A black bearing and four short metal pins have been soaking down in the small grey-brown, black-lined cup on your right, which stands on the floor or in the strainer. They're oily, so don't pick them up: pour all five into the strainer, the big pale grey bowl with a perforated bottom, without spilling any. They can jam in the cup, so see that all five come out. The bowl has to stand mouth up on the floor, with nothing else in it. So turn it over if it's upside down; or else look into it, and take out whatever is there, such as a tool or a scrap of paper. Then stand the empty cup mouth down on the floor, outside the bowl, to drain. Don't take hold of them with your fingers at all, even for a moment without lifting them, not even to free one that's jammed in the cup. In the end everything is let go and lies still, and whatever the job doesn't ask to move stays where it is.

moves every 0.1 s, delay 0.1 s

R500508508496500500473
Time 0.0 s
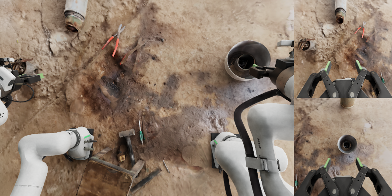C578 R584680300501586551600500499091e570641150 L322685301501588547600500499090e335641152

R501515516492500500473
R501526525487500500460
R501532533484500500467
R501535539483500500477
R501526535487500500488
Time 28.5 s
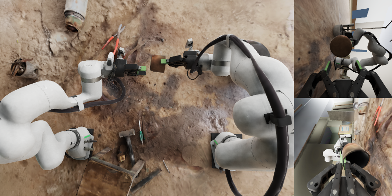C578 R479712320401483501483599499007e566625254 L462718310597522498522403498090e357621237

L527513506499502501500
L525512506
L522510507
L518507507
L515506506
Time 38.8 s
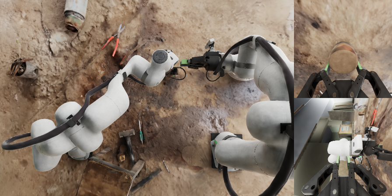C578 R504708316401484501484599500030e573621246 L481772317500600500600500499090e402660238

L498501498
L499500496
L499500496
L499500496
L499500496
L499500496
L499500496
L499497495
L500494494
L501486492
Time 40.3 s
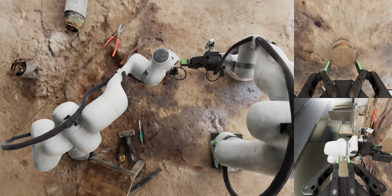C578 R504708316401484501484599500030e573621246 L481765315498600499600502497091e400657238

L472439480
L471451480
L478469483
L486483487
L492492490
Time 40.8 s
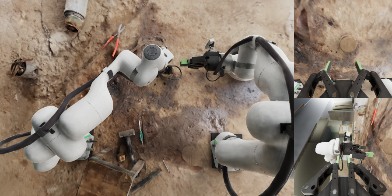C578 R504708316401484501484599500030e573621246 L474746312498600499600502497091e393643233

L497496492
L499496494
L501494495
L502493497502499498500
L502494500502500498500
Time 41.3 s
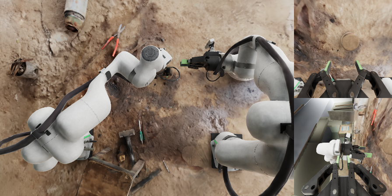C578 R504708316401484501484599500030e573621246 L472746309498600498600502498091e391641232

L501496501
hold
L500501502
L500502501
L501502501
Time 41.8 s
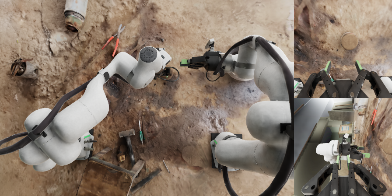C578 R504708316401484501484599500030e573621246 L472744309499600499600501498091e390640231

hold
hold
hold
hold
hold
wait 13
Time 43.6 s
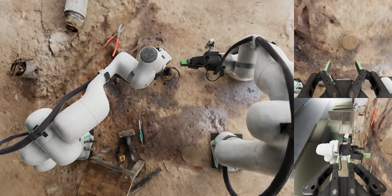C578 R503708316401484501484599500030e573621247 L473745309499600500600501498091e390640231

hold
hold
hold
hold
hold
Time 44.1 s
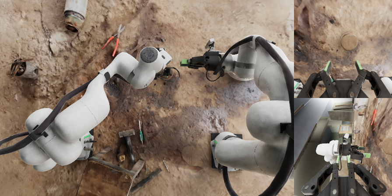C578 R503708316401484501484599500030e573621247 L473745309499600500600501498091e390640231

done
